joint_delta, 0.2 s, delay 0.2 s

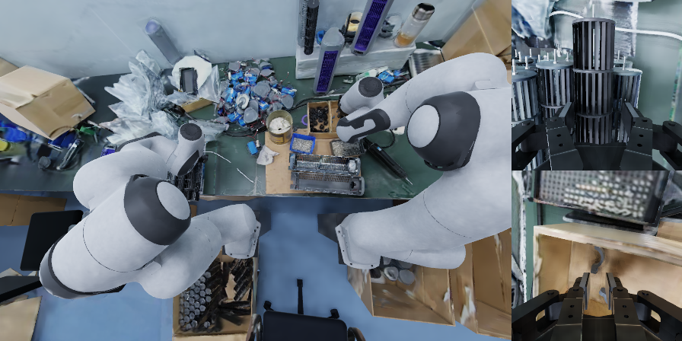R joints -10 22 11 -139 -31 176 65, 541 -206 46, 27 4 -96, -95 -16 -27, 18. L joints 19 -12 16 -165 65 151 -71, 284 493 116, -5 45 -89, 2 -89 -45, 50. Camera 47 31 939, 22 18 -96, 4 -98 -17

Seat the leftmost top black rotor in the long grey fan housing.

R511517488513495508506501 L502519502516507504493501
